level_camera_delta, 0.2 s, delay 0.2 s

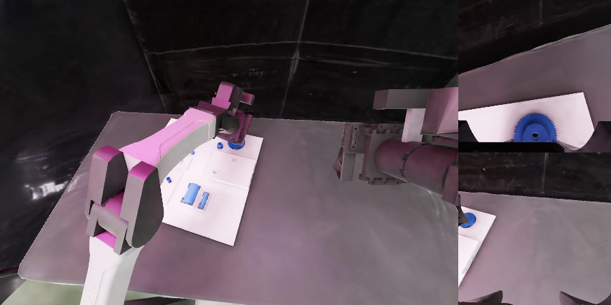R 249 351 202, 2 69 73, 100 0 -3, 74. L 0 526 423, 28 77 57, 89 0 -45, 48. Camera 566, -3 82 57, 100 3 0

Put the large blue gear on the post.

R500500500500500500500 L502494501501500499499
